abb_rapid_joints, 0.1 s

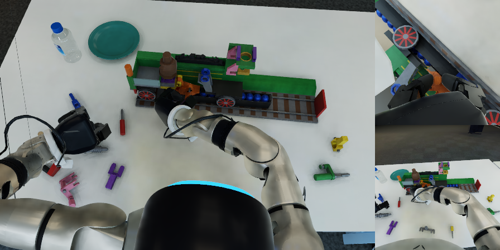R joints -72 -2 91 39 -91 -20 8, 391 67 54, 88 -32 -36, -4 70 -72, 14, tips -14 70 130, -14 92 128, -51 38 63. L joints -29 98 -84 -3 60 13 63, 257 298 84, 66 21 -72, 27 -96 -4, 26, tips 4 63 126, 5 96 132, 43 37 57. Camera -4 10 699, 44 6 -90, 14 -99 0
T_ROB_R: MoveAbsJ [-71.8,-1.7,90.9,39.2,-91.2,-19.9,7.5], vmax, fine, tool0;
T_ROB_R: g_MoveTo 13.5;
T_ROB_R: Set_thumb [-14.3,69.9,130.2];
T_ROB_R: Set_index [-14.1,91.5,128.1];
T_ROB_R: Set_middle [-50.7,38.3,62.9];
T_ROB_L: MoveAbsJ [-28.7,98.2,-83.7,-2.7,59.8,12.6,63.1], vmax, fine, tool0;
T_ROB_L: g_MoveTo 25.7;
T_ROB_L: Set_thumb [4.4,62.5,126.1];
T_ROB_L: Set_index [5.3,95.5,132.2];
T_ROB_L: Set_middle [42.7,37.0,57.2];

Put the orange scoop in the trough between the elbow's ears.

T_ROB_R: MoveAbsJ [-71.8,-1.5,90.9,39.4,-91.2,-19.9,7.5], vmax, fine, tool0;
T_ROB_R: g_MoveTo 26.9;
T_ROB_R: Set_index [-14.2,91.6,128.1];
T_ROB_L: g_MoveTo 31.5;
T_ROB_L: Set_thumb [4.5,62.0,126.3];
T_ROB_L: Set_index [5.2,95.1,132.1];
